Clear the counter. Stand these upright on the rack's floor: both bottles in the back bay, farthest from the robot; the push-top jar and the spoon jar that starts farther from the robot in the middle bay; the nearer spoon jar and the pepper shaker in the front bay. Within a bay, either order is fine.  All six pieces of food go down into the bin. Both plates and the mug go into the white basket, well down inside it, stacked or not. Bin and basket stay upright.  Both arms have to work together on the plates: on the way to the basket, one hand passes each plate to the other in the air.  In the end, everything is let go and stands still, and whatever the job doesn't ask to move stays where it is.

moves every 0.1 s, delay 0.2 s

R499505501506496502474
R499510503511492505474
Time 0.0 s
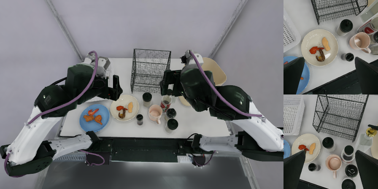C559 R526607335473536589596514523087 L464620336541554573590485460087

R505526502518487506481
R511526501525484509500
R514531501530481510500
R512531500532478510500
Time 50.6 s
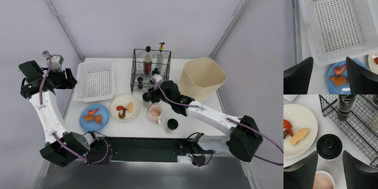C559 R508666356439545566574500568042 L399638360509556582599499490056

R500498501
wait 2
R495500506501501501500
R489502512
R484507515
R481513517
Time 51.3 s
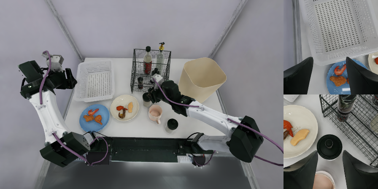C559 R508666356439544566574500568042 L399638360509556582599499490056

R486517514
R490518511
R495518509
R498524505500502500500
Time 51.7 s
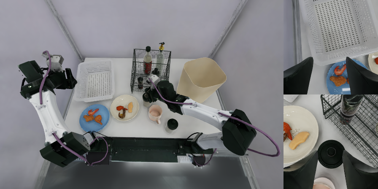C559 R503670359439545565573500569042 L399638360509556582599499490056

R501526502
R503523500498502498500
R503516500498502498500
R503513500
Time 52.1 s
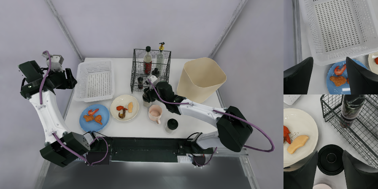C559 R502672361438542566573500569042 L399638360509556582599499490056

R504513500498502498500
R504513500498502498500
R504513500498502498500
R504512500498502498500
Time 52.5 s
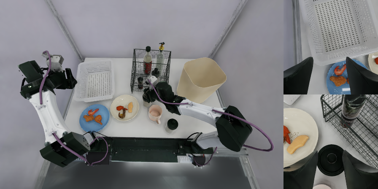C559 R502673361438542566573500569042 L399638360509556582599499490056

R502507500
hold
hold
hold
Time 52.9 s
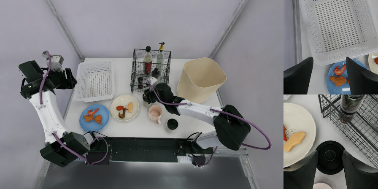C559 R503677360440545566574500568042 L399638360509556582599499490056

R500499500500500501460
R500499500500500500460
R500499500500500500472
R500499500500499500484
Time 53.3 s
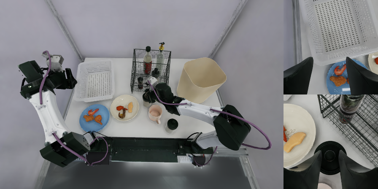C559 R503677361440544566574500567023 L399638360509556582599499490056

R500499500500499500484
R500499500500499500484
R503490498498500498490
R506481497496501497490
R506458499496505496490
R506435501497509497490
R502411507501516499490
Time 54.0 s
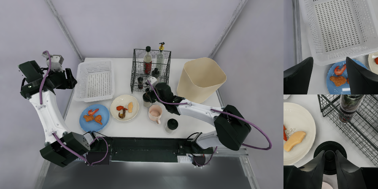C559 R503676360441548565574500567017 L399638360509556582599499490056

R498396509505522501490
R497397515505524502490
R500408520503525501490
R504433541500526499490
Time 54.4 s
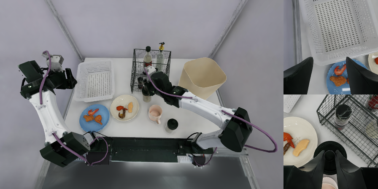C559 R500653362450548571581499558017 L399638360509556582599499490056

R507454555497526496490
R509467564497524496490
R512470568498523497490
R513474557501516500490
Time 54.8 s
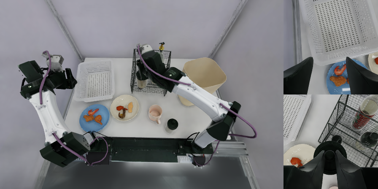C559 R494630374463545581591500541017 L399638360509556582599499490056

R512477545503510502490
R514491535503505502490
R512499535504503502490
R511506534503502502490
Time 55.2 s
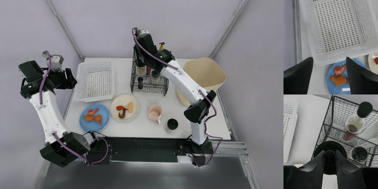C559 R495627393476547585596499527017 L399638360509556582599499490056

R508508534504502502490
R504502524504500502490
R500495515504499502490
R498488508505498503490
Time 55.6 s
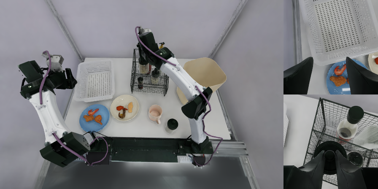C559 R499633402480549585597499523017 L399638360509556582599499490056

R498484506505499503490
R499482506506499503490
R500483505505499503490
R500484505505499503490
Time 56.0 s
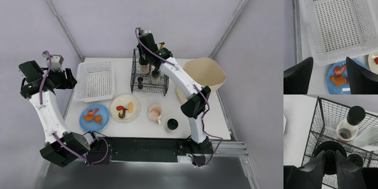C559 R499635403480549585597498524017 L399638360509556582599499490056

R501486504504500503490
R502488503503500502490
R502490501
R501491499
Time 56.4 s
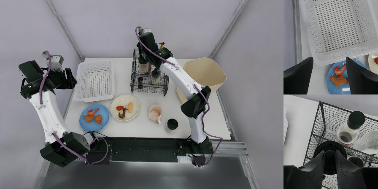C559 R498633405479547586597499524017 L399638360509556582599499490056

R501492499
R500495498
R500498498
R501500498
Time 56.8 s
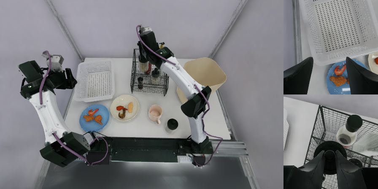C559 R498631405478545587597500524017 L399638360509556582599499490056

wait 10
R500500503501500501490
R498500508503499502490
R498504510503499502490
R499508513504500502490
R500511512504501503490
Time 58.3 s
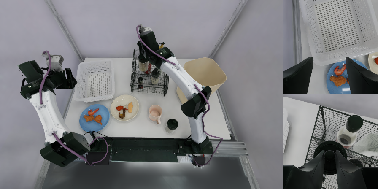C559 R498632405478545587597500525017 L399638360509556582599499490056

R500511510505501503490
R499514507506501504490
R498514506507501504490
R497519505507501504490
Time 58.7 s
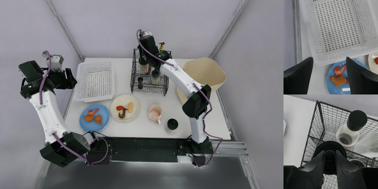C559 R499639407478546586597500524017 L399638360509556582599499490056

R496522506506500504490
R496527506506500504490
R496531505505500503490
R497529504504500503490
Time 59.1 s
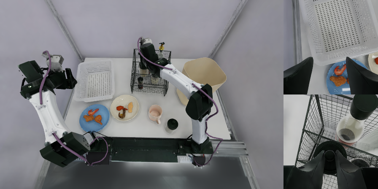C559 R499649406478545587597500524017 L399638360509556582599499490056

R497524504504500502490
R498519503503500502490
R499520501501500500490
R499513502
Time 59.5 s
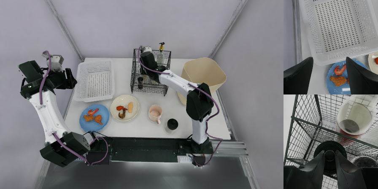C559 R500661406479546586597499524017 L399638360509556582599499490056

R499508502
R499505502
R499505502
R499505502
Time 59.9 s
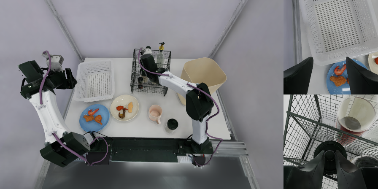C559 R500664406478546586597499524017 L399638360509556582599499490056

R499505502
R499505502
R499505501
R499504501
R499504501
R500504501
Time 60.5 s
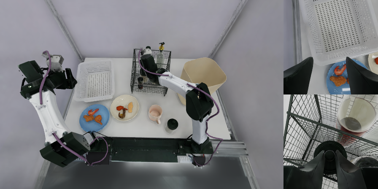C559 R500664406478545587597500525017 L399638360509556582599499490056

R500504500
R500504500
R500504500
R500504500
R500504500
R500504500
R500504500
R500504500
R500504500
R500503500
R500502500
hold
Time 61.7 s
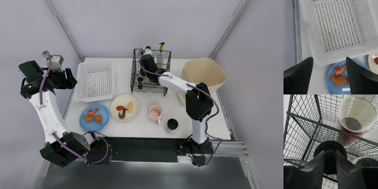C559 R500665406478545587597500525017 L399638360509556582599499490056

hold
hold
R501500500500501500520
R501500500500501500520
R501500500500501500519
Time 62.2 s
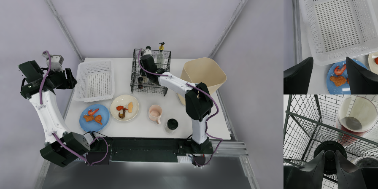C559 R500665406478545587597499525017 L399638360509556582599499490056

R501502499
R501504498
R501504498
R501504498
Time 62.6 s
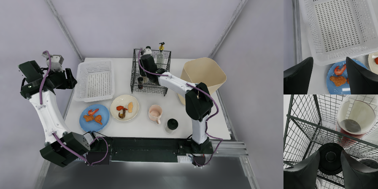C559 R500664407479543588597500524036 L399638360509556582599499490056

R505496490
R508487482497500498500
R510477474497500498500
R512464468
R511450459500498501500
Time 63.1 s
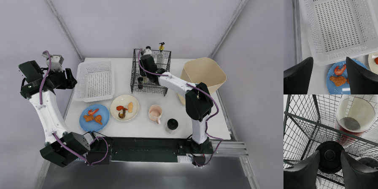C559 R501665406480545587597498523036 L399638360509556582599499490056

R510445454500495501500
R518461441500489501500
R525479432499484500500
R534505420496478498500
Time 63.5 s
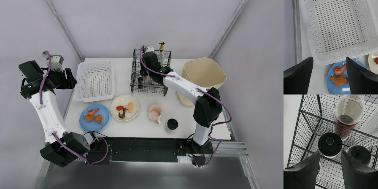C559 R503651396477544587597499526036 L399638360509556582599499490056

R534513417496474498500
R534516416496471498500
R534515415496471499500
R535515416495471499500
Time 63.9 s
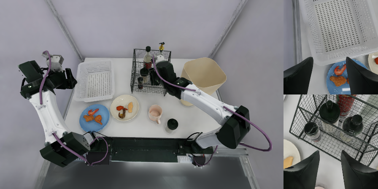C559 R514650372464547581591498541036 L399638360509556582599499490056

R534518414494470498500
R533525410493469497500
R532532407491467497500
R532533404490466497500
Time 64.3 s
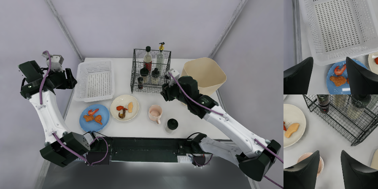C559 R528651348447546571580499560036 L399638360509556582599499490056

R532530402490465497500
R527526414492469498500
R520526424493472499500
R506533446493478500500
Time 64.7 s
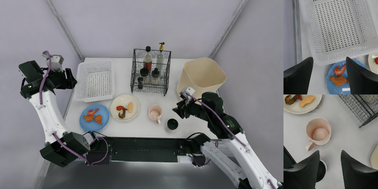C559 R539654327434546560566497575036 L399638360509556582599499490056

R494536462494482501500
R485526473496483503500
R487516481496488504500
R491504489497493504500
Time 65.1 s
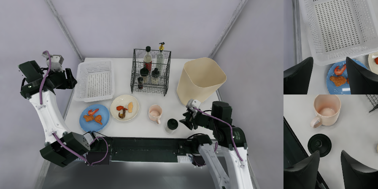C559 R548661314431551551558496582036 L399638360509556582599499490056

R492502491497494504500
R493502491497495504500
R493503491497495504500
R493503491497495504500
